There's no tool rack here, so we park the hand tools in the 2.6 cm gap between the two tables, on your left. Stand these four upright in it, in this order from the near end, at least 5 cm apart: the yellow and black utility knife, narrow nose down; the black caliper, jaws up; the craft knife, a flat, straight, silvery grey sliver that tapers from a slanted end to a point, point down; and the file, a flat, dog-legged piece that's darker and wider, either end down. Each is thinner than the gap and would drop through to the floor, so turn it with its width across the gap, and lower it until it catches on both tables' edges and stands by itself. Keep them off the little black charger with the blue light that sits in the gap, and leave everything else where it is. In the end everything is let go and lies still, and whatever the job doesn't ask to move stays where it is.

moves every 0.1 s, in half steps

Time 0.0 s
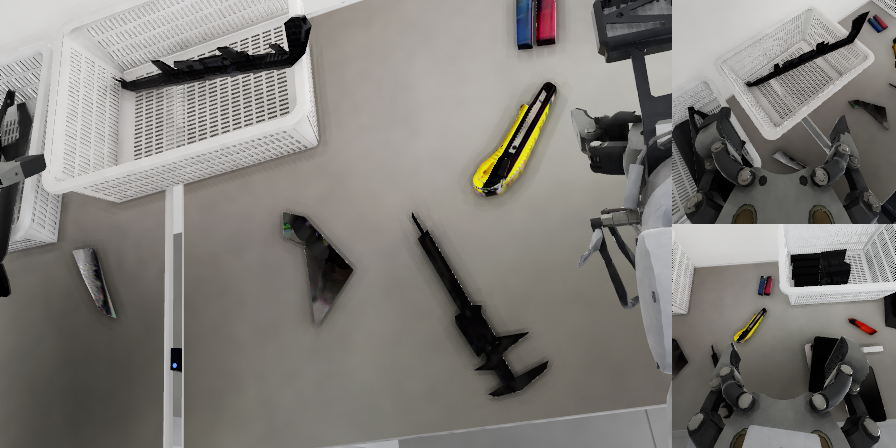C560 R518634326496556583600502503121e514628202 L350629347542559569585502447121e349617232

L500506496496494502460
L497510490496486505460
L497530472489474508460e511508453
L494548455482462509460e522512439
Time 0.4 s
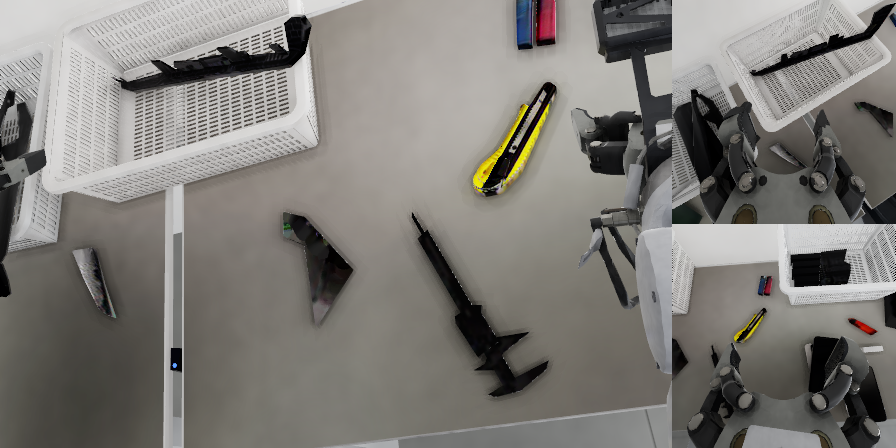C560 R518634326496556583600502503121e514628202 L348632344528565571592502461072e351618227

L498564440479458511463
L498570433476456510477
L498572433474454507491
L499572435475454504500
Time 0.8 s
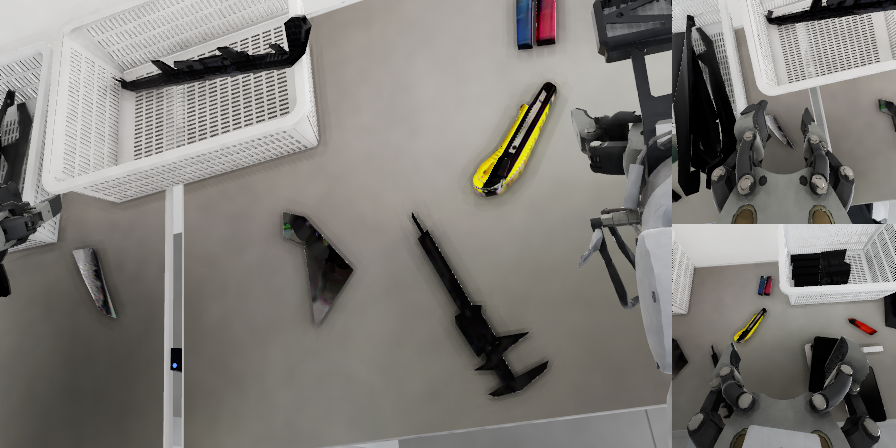C560 R518634326496556583600502503121e514628202 L345646331499578563600505494042e361621217

L499572435475454504500e540506465
L499572435474454502500e535504472
L502570431476454501500
L504568427477452499500
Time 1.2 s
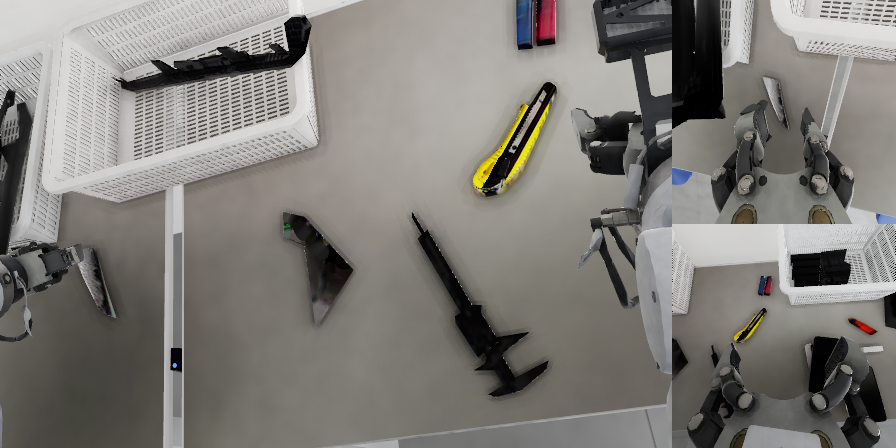C560 R518634326496556583600502503121e514628202 L343661317478587544595510529042e370623212

L504568435478456498500
L502566444482460496500
L502552465487474498500
L502536483492486498500
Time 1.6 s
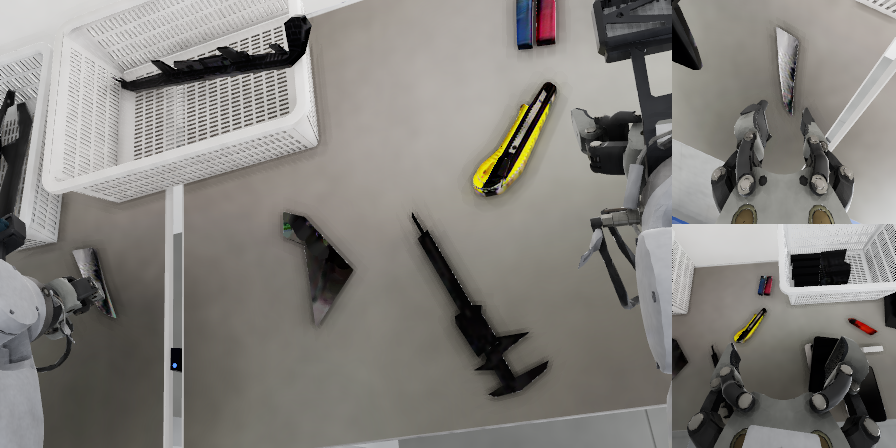C560 R518634326496556583600502503121e514628202 L343672307470591528586513549042e377624211

L500518496496492497500
L499506498
hold
hold
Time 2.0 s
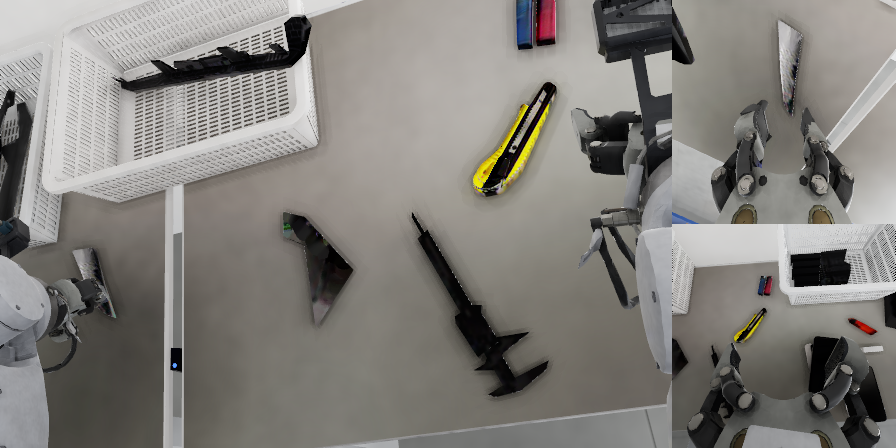C560 R518634326496556583600502503121e514628202 L343673307471592526585512551042e378624212

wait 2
L495512512
L489522522
L491534521
L492542515
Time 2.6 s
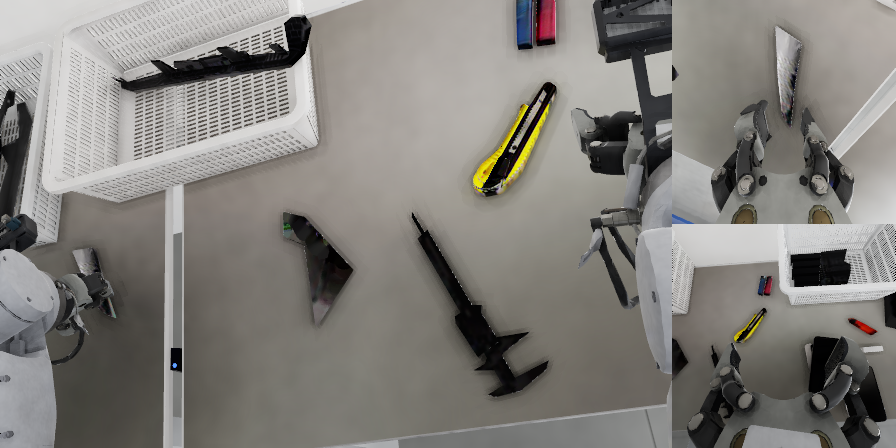C560 R518634326496556583600502503121e514628202 L341678310470592526585512552042e377624215

L497534506
L498520501
L501508502501500502460
L501506502501500502460
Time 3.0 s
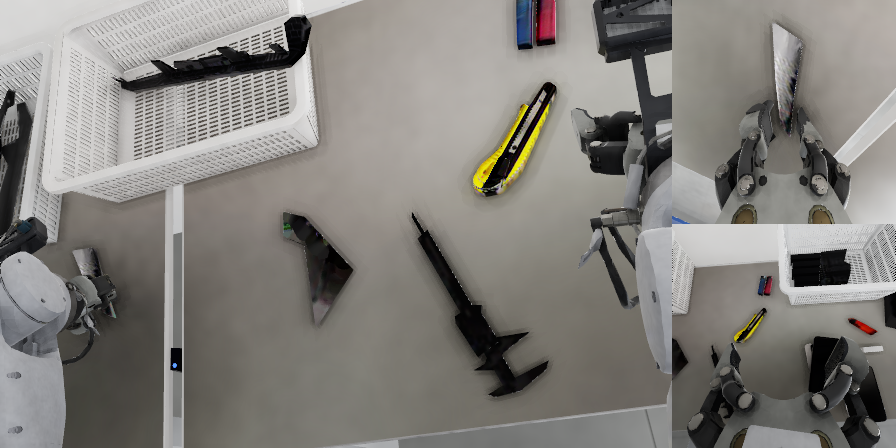C560 R518634326496556583600502503121e514628202 L341682311470592527585513552023e377624215

L502504499500500500471
L502504499500500500483
L502504499499500498483
L502504499499500498483
L503490496
L503478496
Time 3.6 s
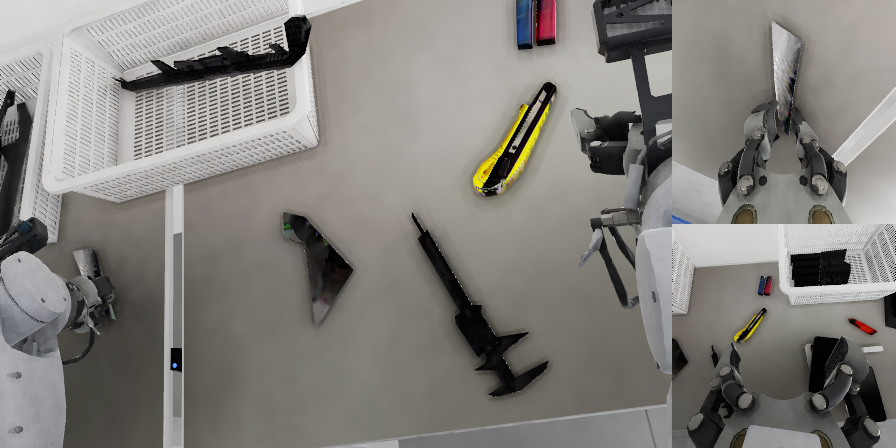C560 R518634326496556583600502503121e514628202 L341682310470592526584513552018e378624215

L504462478501514502490
L505452459502526504490e497488438
L502466431502538504490e486474406
L498482415502546504490
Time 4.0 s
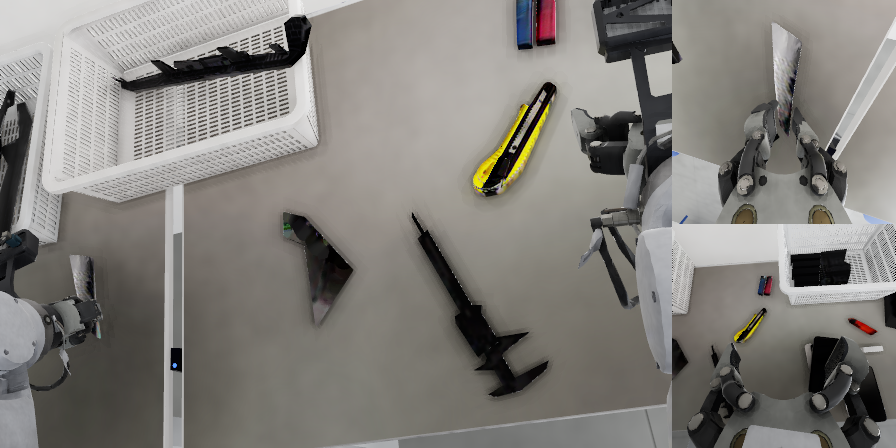C560 R518634326496556583600502503121e514628202 L344675301477591533594513532018e375620202

L490494401499550503490
L490496401498550501490
L490508405496546502490
L494518412496542502490
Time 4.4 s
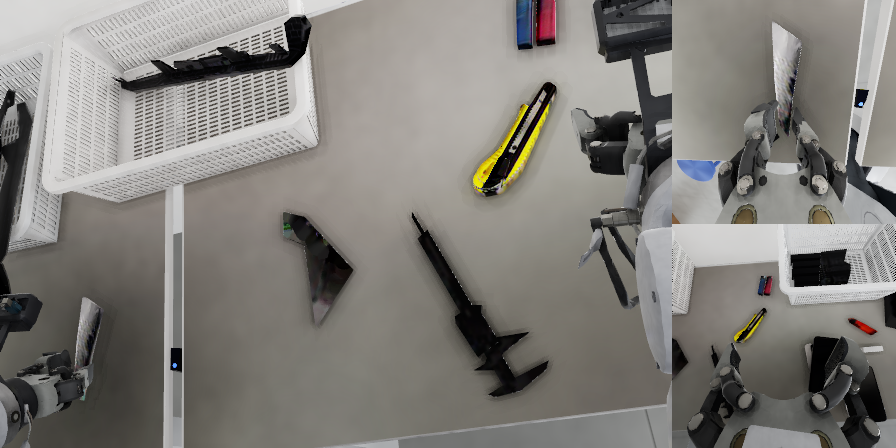C560 R518634326496556583600502503121e514628202 L343676283490591539599513496018e368609182

L495528439498528501490
L494534463498516501490
L497528486498508501490
L500520496
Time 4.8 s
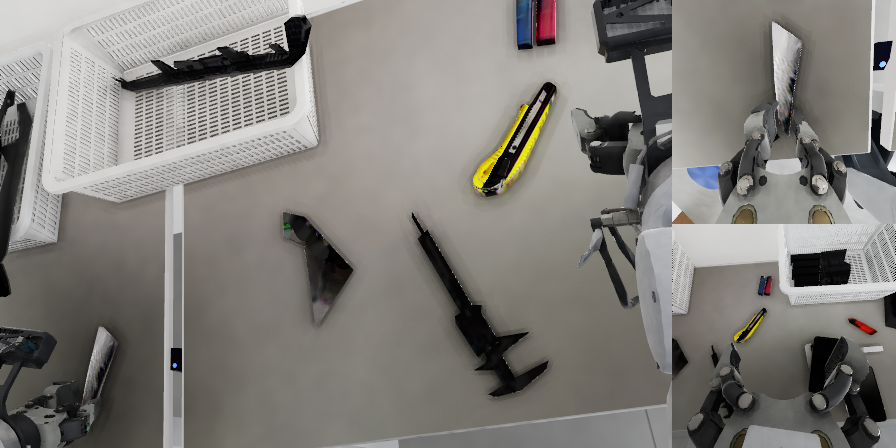C560 R518634326496556583600502503121e514628202 L343682275494592539598513486018e366603176

L500508504500500500529
L500502504501500502529
L499500503501500502524
L503502501500502500507
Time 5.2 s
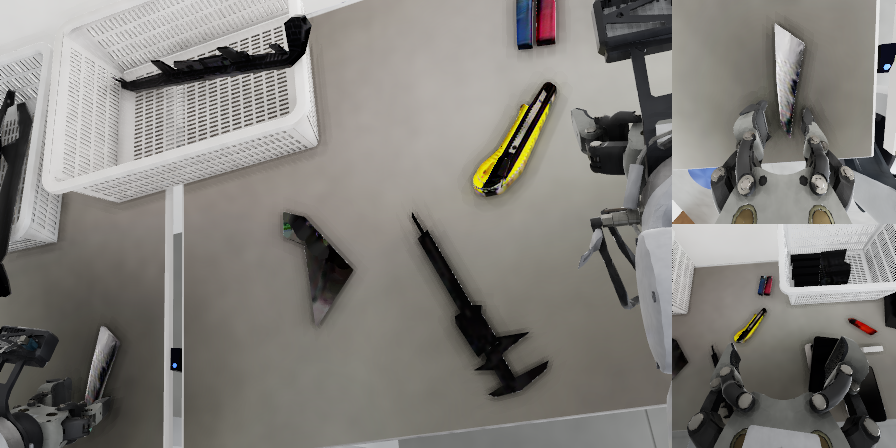C560 R518634326496556583600502503121e514628202 L342682276493592539598514486044e366603176

L504502498
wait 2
L502486499
L502470499
L498446517491500500500
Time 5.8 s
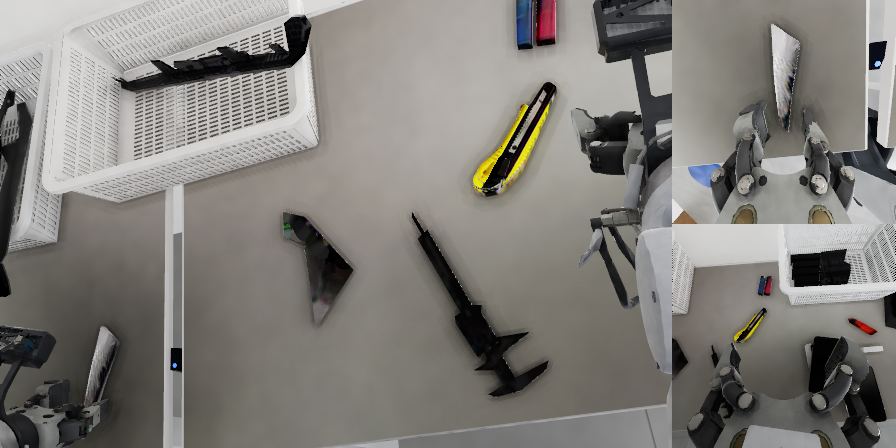C560 R518634326496556583600502503121e514628202 L343679275494593536598512485045e364604178

L498432530480502501500
L503444562470504503500
L511470571461502503500
L515482571464502501515e310462651
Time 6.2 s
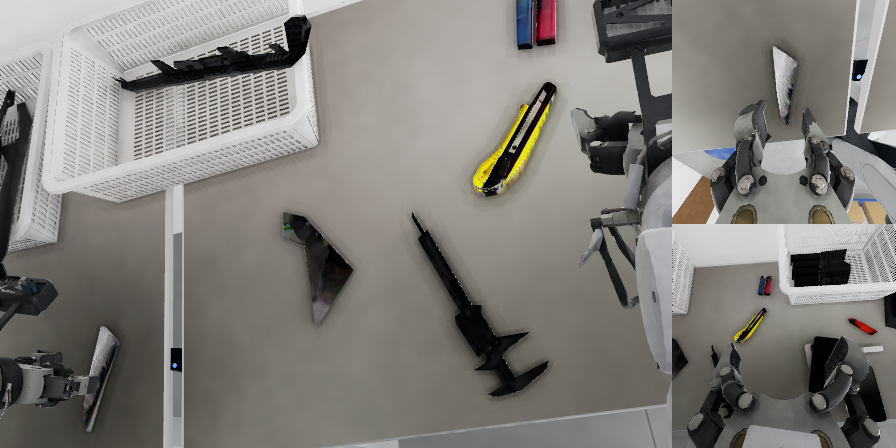C560 R518634326496556583600502503121e514628202 L346672283495599511598507484047e349608197

L509486556467502502515
L494488535458502506510e323364682
L489486535454498507500e390372694
L485488535460496505500
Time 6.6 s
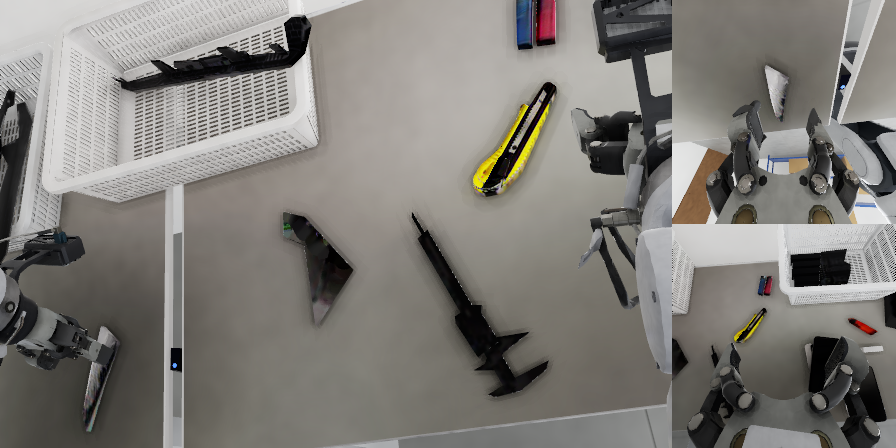C560 R518634326496556583600502503121e514628202 L348671288497599484599501484059e320589227

L484492534466496504500
L494502528476496501500
L493508526484496504500
L498504517492500502500
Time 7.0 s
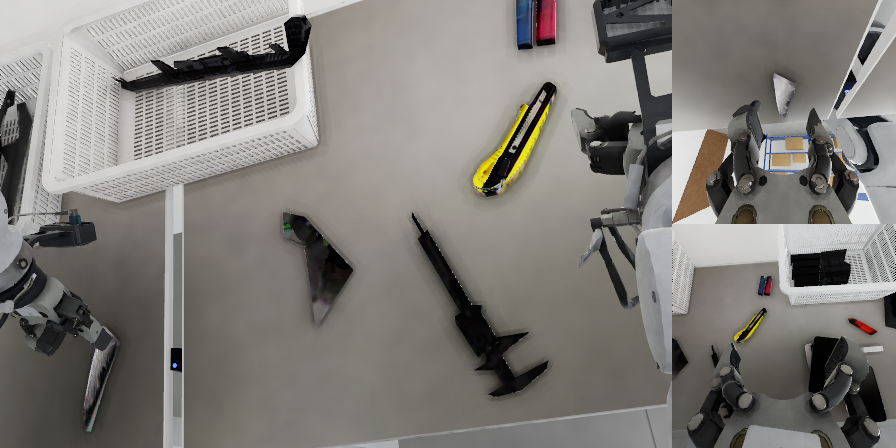C560 R518634326496556583600502503121e514628202 L346672292496593463599500487059e320581248

L501498511
L503498505
L502498504
L502498504
L502498504
L502498504
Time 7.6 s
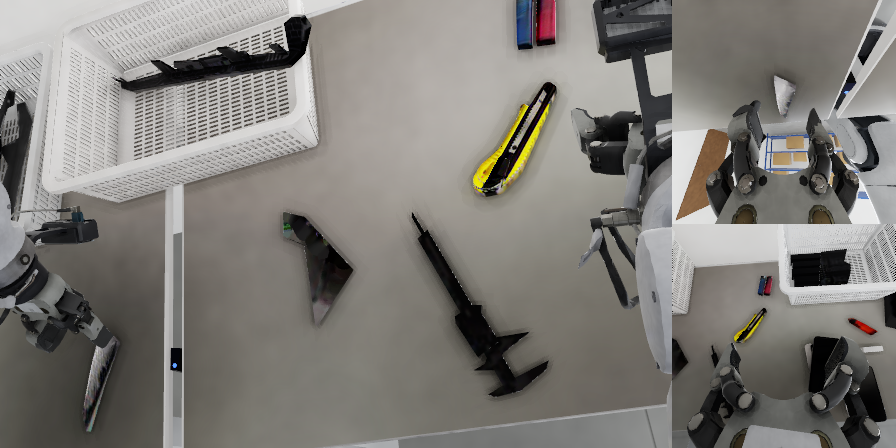C560 R518634326496556583600502503121e514628202 L346672293495593463599500487059e320580250

hold
hold
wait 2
L500516500
L500532496
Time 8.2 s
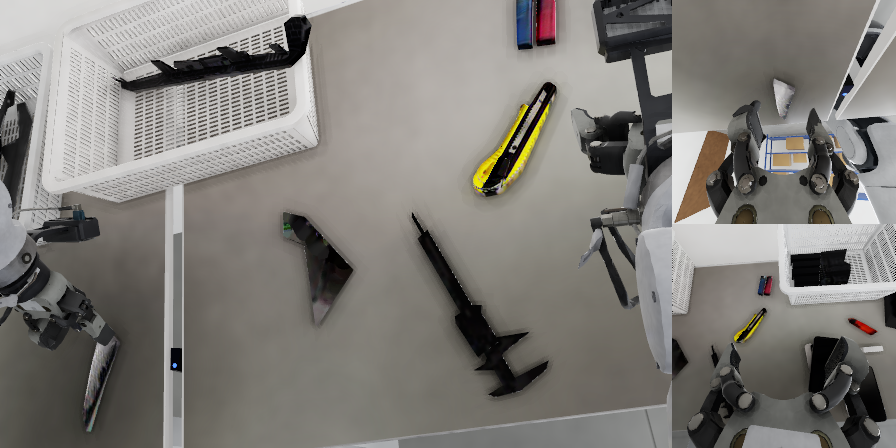C560 R518634326496556583600502503121e514628202 L347673294496593464599499487059e320581250

L498546492
L498552492e509508513
L497540495e506498515
L496522497
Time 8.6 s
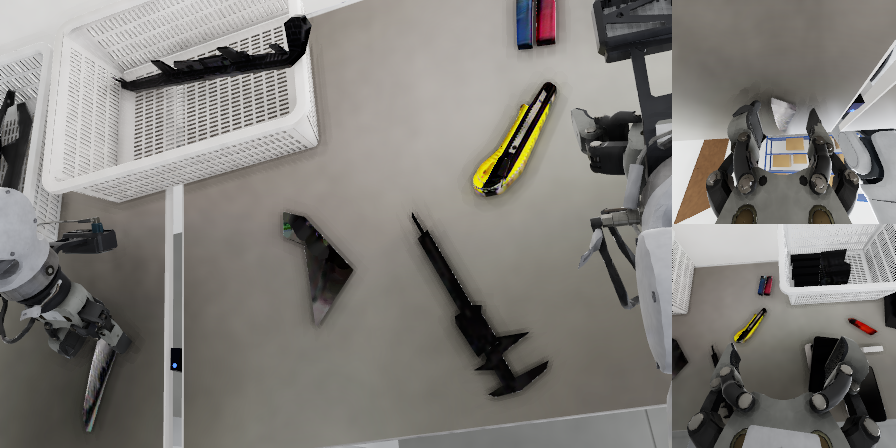C560 R518634326496556583600502503121e514628202 L346681293496593464599500487059e322583252

L497510499500500500460
L501506497500500500460
L498504496500500500460
L498502496500500500471e498492505
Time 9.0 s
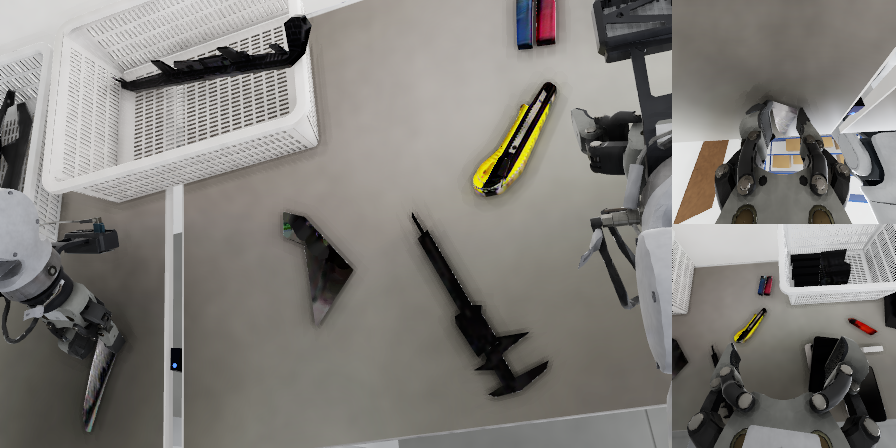C560 R518634326496556583600502503121e514628202 L346682293496593464599499487030e322583252

L498502496500500500471e498492505
L498502496498500501471
L499490498
L499476498
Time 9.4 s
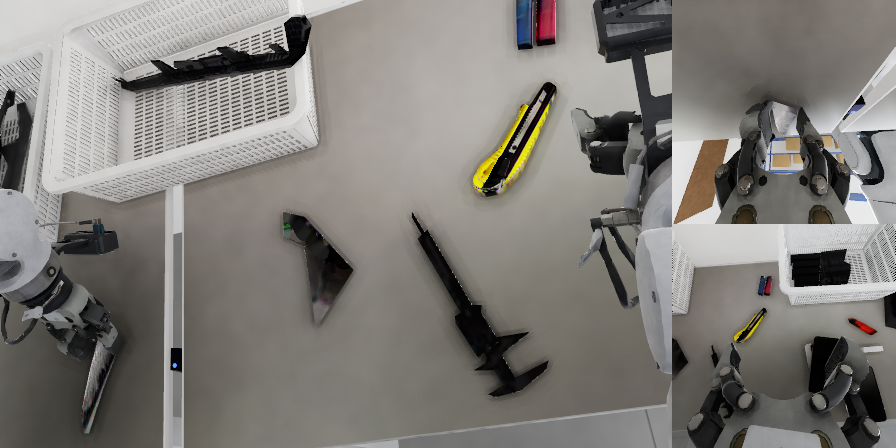C560 R518634326496556583600502503121e514628202 L346681292496593463599499487030e321581252

L511456512515496499490
L523444526528490497490
L539442540538486495490
L551446550544484497490
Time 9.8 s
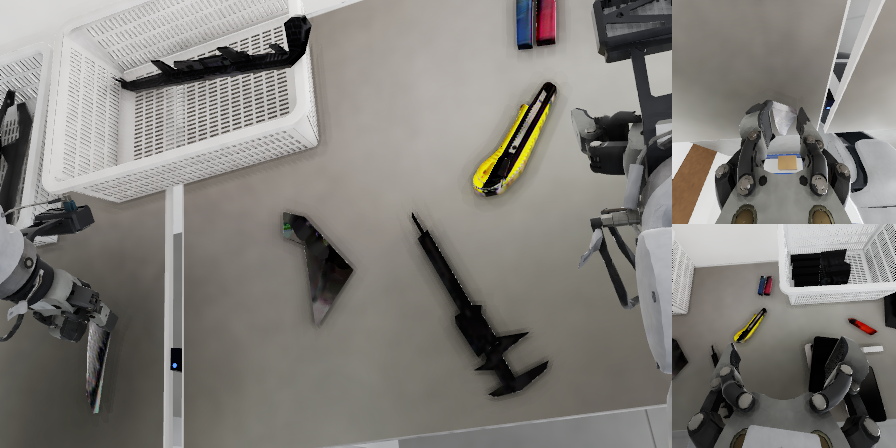C560 R518634326496556583600502503121e514628202 L352671300499599485600500496030e317574247

L558450553546486498490
L558454553549486499490
L554456551550488501490
L550456548550490501490
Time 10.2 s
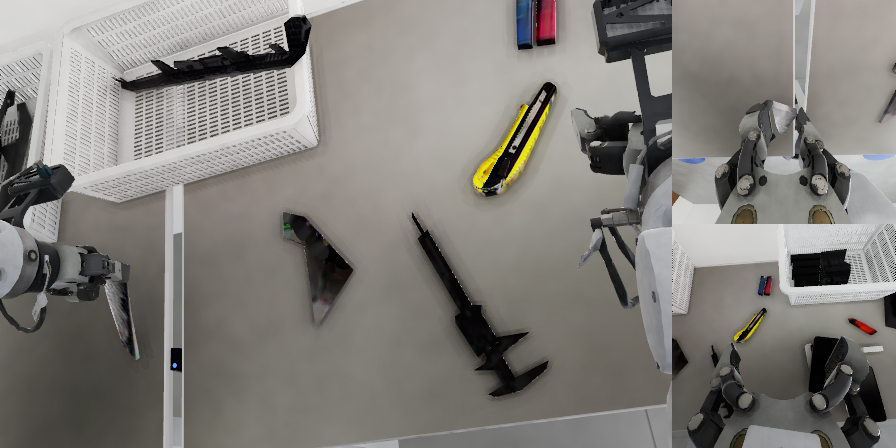C560 R518634326496556583600502503121e514628202 L363662313499598522600500507030e314569243

L542460541552494500490
L533462537555496500490
L520470521553498501490
L515474510553500501490
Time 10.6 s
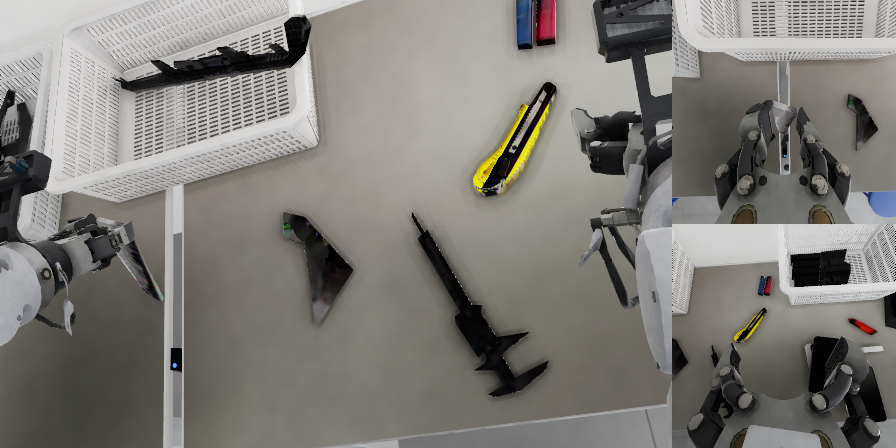C560 R518634326496556583600502503121e514628202 L369653323497579561600497509030e313570239

L504486491552500504490
L500494479552500504490
L500508470548498504490
L497518470546496505490
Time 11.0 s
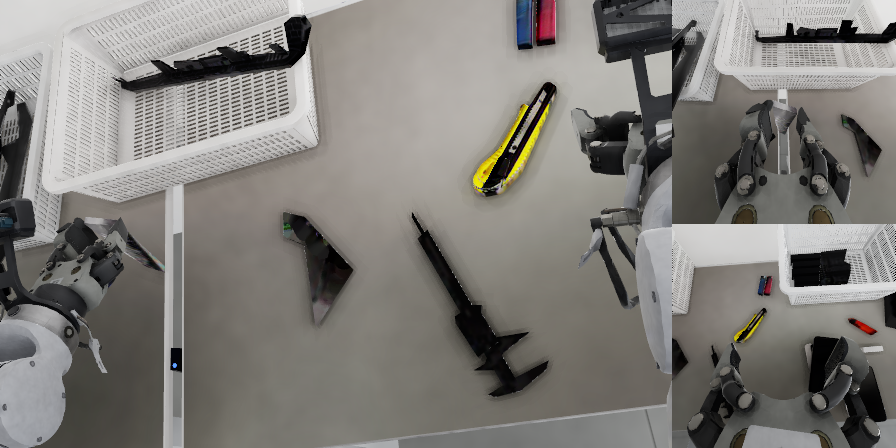C560 R518634326496556583600502503121e514628202 L369649322494548587600497508030e314575233

L499522478533496503490
L504524486519496501490
L504512498510498502490
L503508496
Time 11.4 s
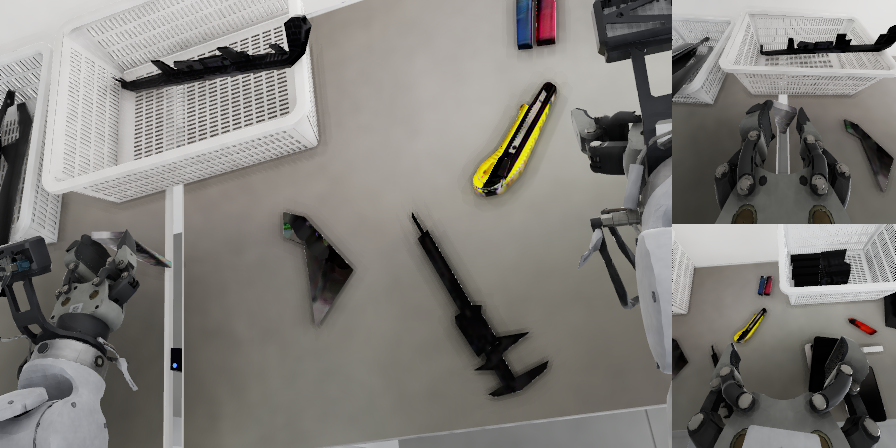C560 R518634326496556583600502503121e514628202 L370652320492536593599497510030e317584228

hold
hold
hold
hold
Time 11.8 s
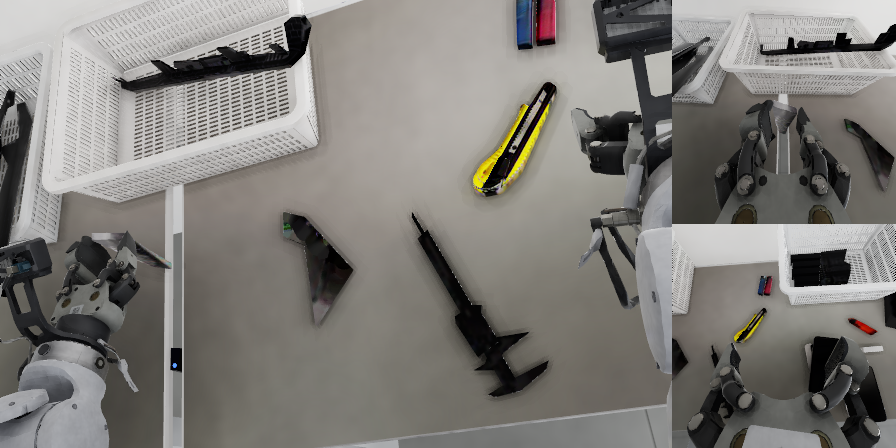C560 R518634326496556583600502503121e514628202 L370652320492536593599497510030e317584228

hold
hold
hold
L496508500497498495490
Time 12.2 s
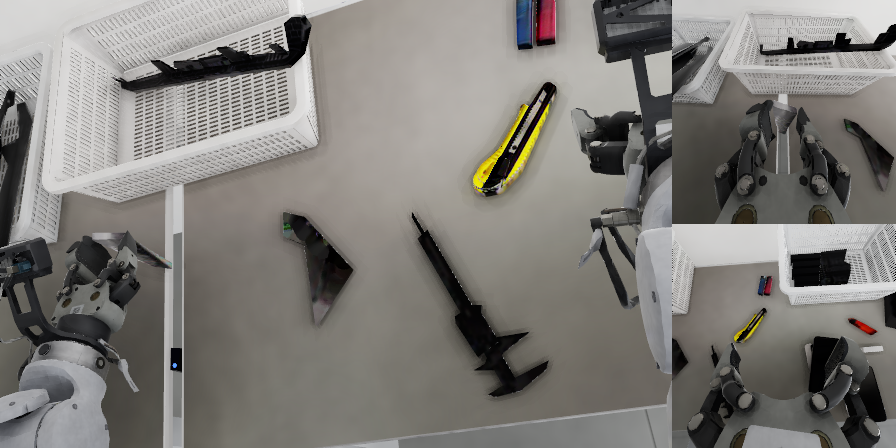C560 R518634326496556583600502503121e514628202 L370652320492537593599496510030e318585228

L493516499497496490490
L493546499499496494490
L497578499
L501592497
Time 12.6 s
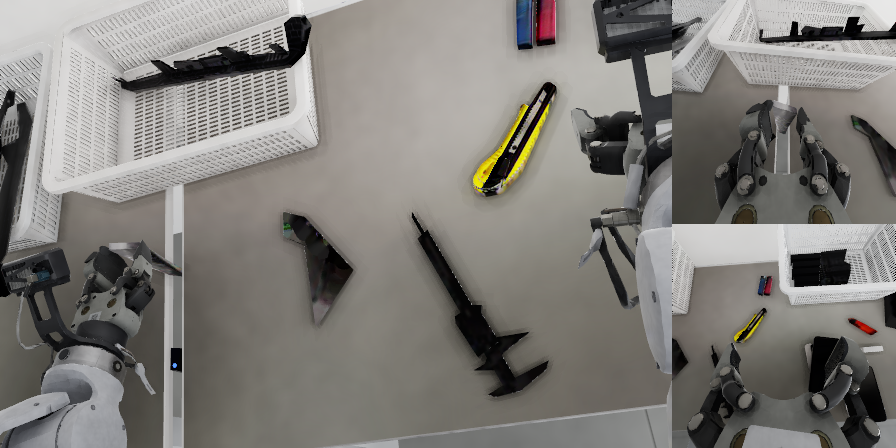C560 R518634326496556583600502503121e514628202 L369663320492538592599493512030e321590227

L499588498
L500564500
L500544500e524532490
L498524501e517520489
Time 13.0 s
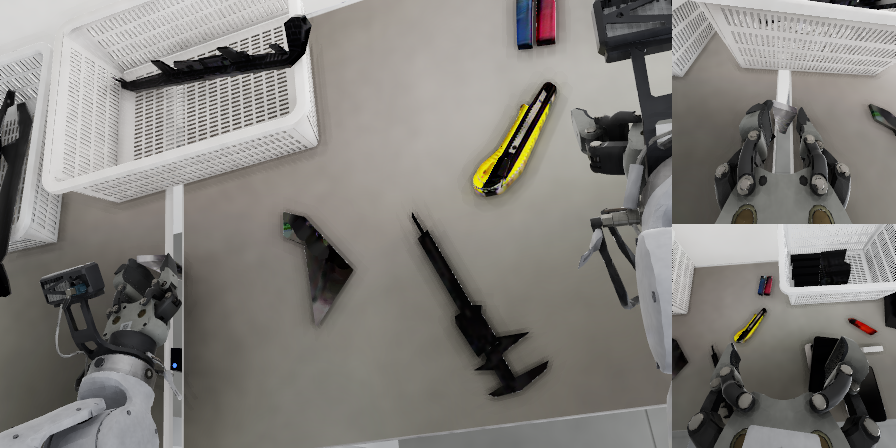C560 R518634326496556583600502503121e514628202 L369674320492537592599493511030e326598226

L497518499
L497510499500500500524
L497506499500500500524
L497502499501500502521
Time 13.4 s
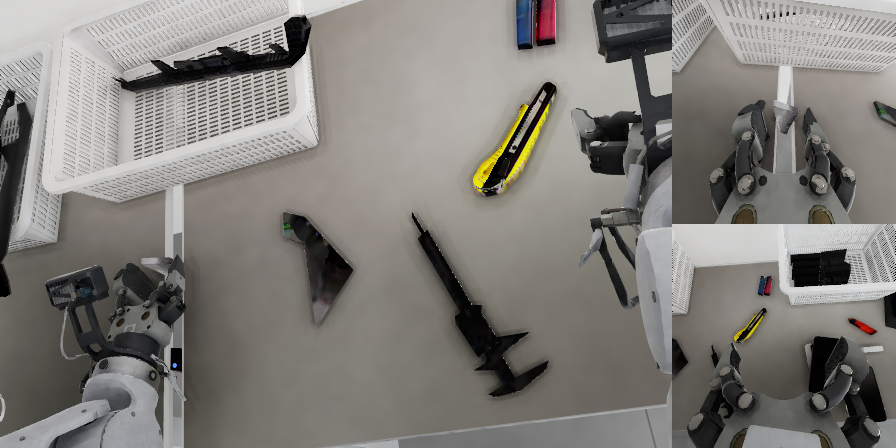C560 R518634326496556583600502503121e514628202 L369676320492538592599493511050e327599225

L500500500500500500505
hold
hold
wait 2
R495508503496504500460 L501496486
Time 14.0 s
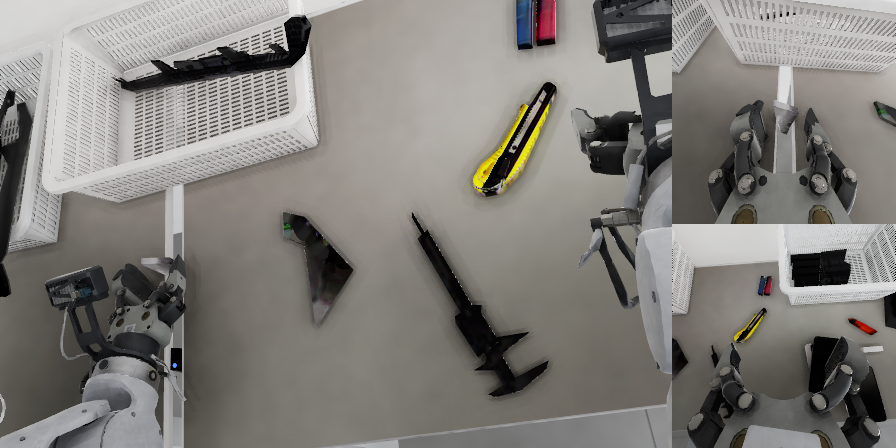C560 R518634325497556583600502502115e513628203 L369676319492538592599493511052e326599225

R489514508489508501460 L504490473
R466536521480516501460 L514482463494514501500
R450552533474522502472 L524472460488530504500
R427564541468524508484 L546482467484548508500
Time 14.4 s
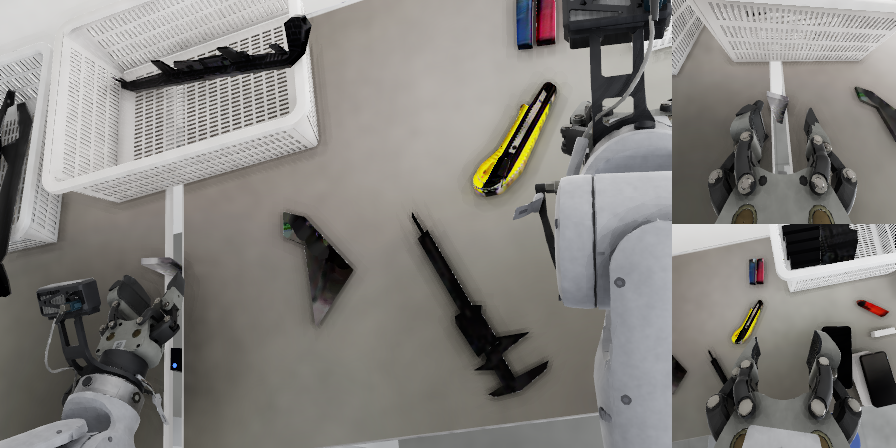C560 R513644329508569572599501487066e508629213 L373673312505543590600494497052e321591225

R424568545466528509494 L567496473481556510500
R421570547468528512500 L572504482480558513540
R420572545467528515500 L570508488478558514540
R420570538469530514500 L563508491480558518528
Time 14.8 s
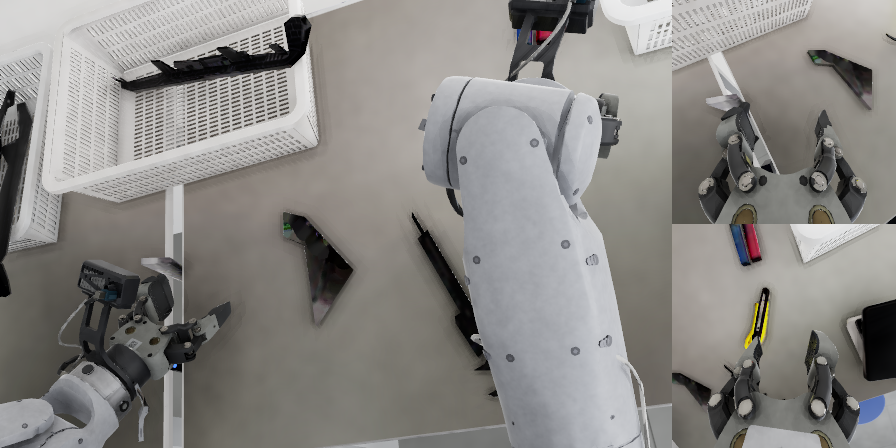C560 R499659336516585550593504465063e495626232 L389675307536559572590499456086e316581233

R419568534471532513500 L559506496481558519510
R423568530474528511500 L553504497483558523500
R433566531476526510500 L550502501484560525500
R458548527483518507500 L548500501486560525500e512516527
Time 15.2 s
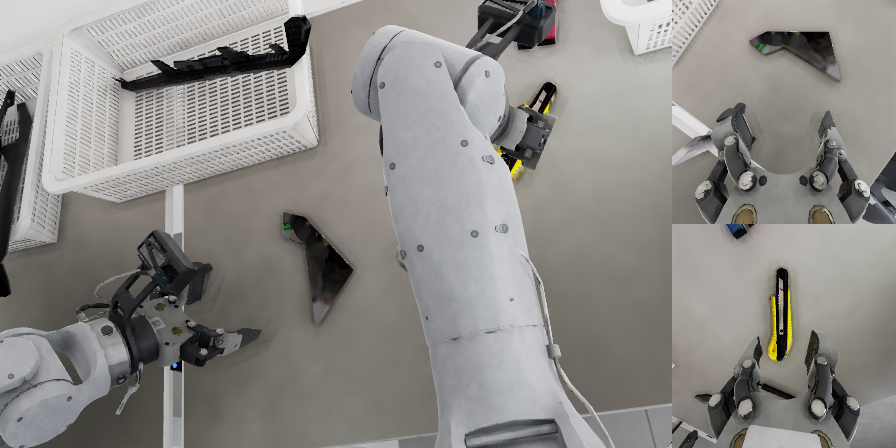C560 R486673341518593531584502446063e486618246 L400677303551576541562502421092e317580240

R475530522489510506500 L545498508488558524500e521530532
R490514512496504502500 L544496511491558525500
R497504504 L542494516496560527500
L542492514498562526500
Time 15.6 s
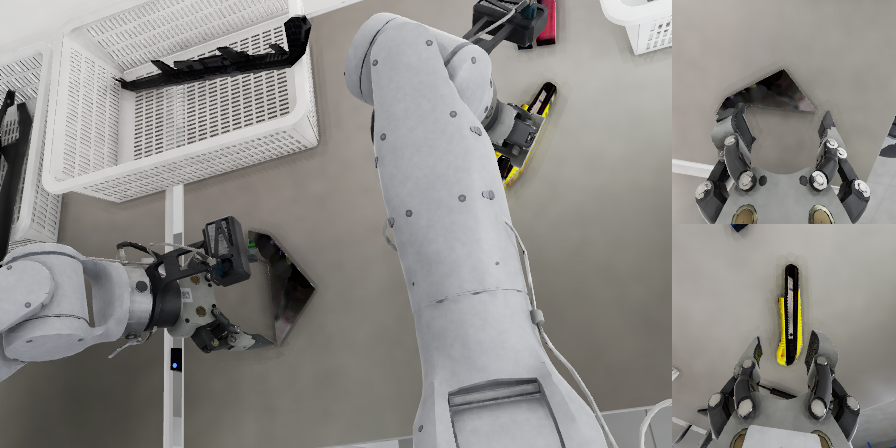C560 R484675343517594528582502443063e484614251 L408678302547588512521503402092e323586249

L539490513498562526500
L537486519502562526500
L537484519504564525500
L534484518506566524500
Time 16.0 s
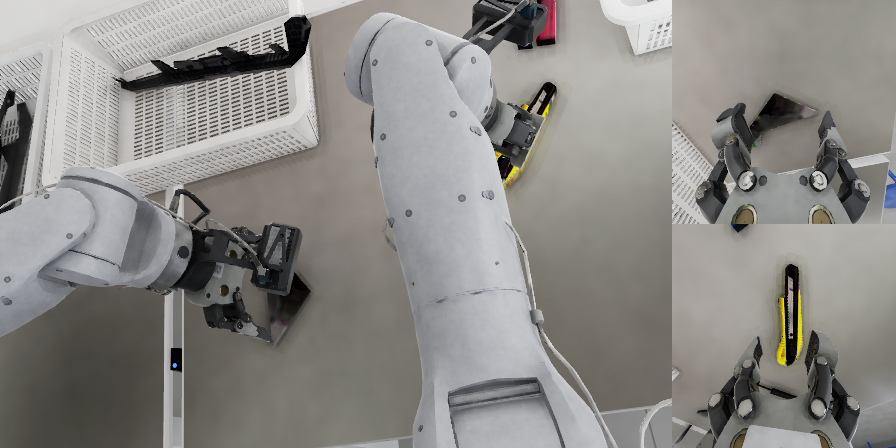C560 R484675343517594528582502443063e484614251 L414676303530595493473502404092e334590263

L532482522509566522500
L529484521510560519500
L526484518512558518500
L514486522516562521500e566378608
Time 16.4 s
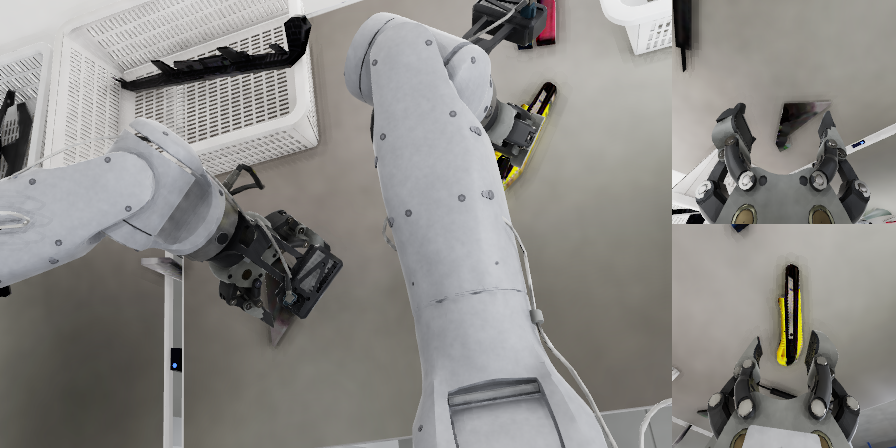C560 R484675343517594528582502443063e484614251 L421673305514599490434502425092e346581280

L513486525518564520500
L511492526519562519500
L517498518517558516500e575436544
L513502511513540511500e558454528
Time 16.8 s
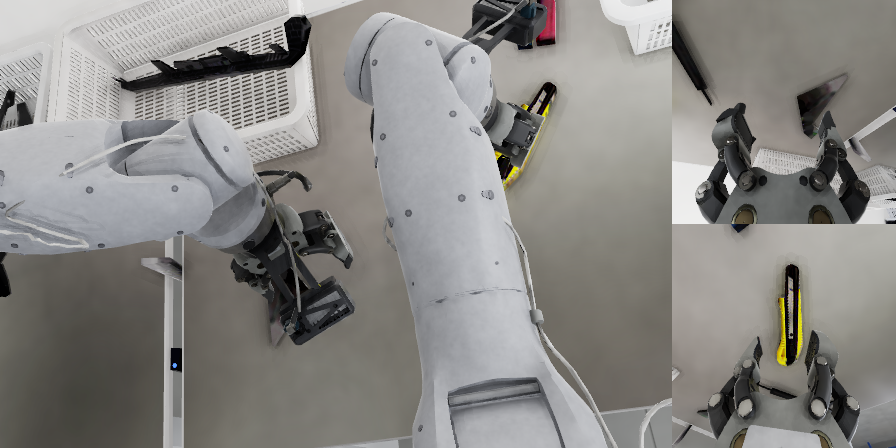C560 R484675343517594528582502443063e484614251 L424672309501600499409500458092e359566292

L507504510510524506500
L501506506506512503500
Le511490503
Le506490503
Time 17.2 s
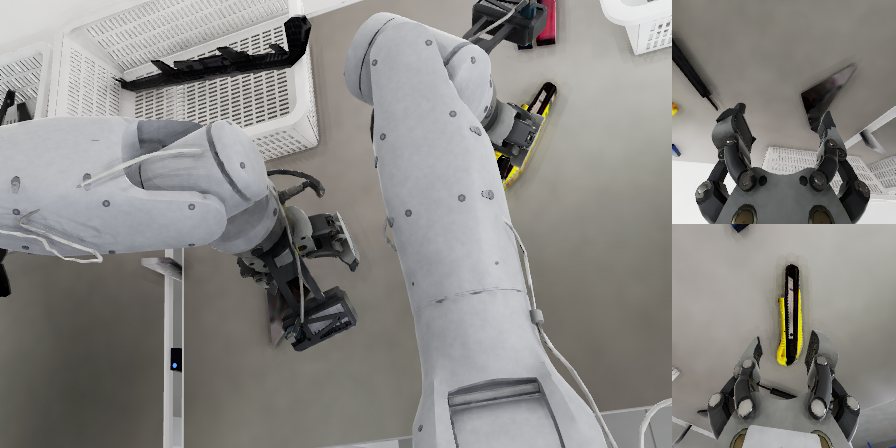C560 R484675343517594528582502443063e484614251 L425672310499600502406500465092e363563294

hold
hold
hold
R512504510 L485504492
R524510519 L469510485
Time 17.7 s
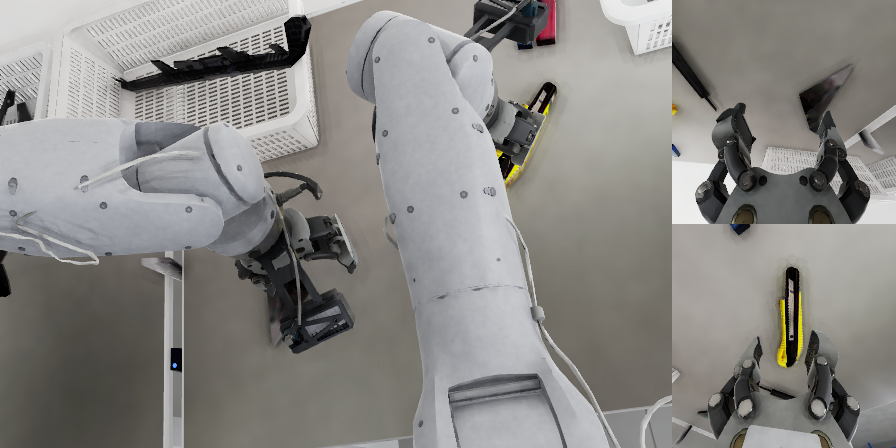C560 R485676345517594528582502443063e485613252 L424673309499600502406500466092e362562294

R528526519 L439520476
R524538515498502501500 L421528467e460474489
R514534504 L438542472e487480498
R507520501 L463546486
